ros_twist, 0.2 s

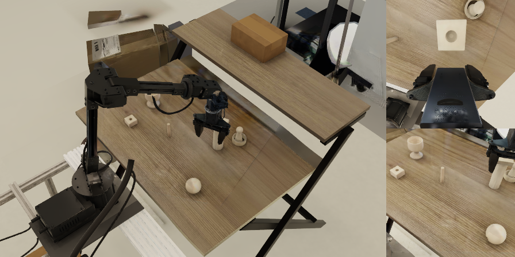R 306 -96 112, -3 0 -100, 44 -90 -1, 51. Camera -228 -669 993, 43 52 -74, 77 -64 0

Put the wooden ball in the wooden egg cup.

twist: {linear: {x: -0.215, y: -0.105, z: -0.054}, angular: {x: -0.02, y: -0.02, z: -0.16}}
gripper: {position: 0.051}
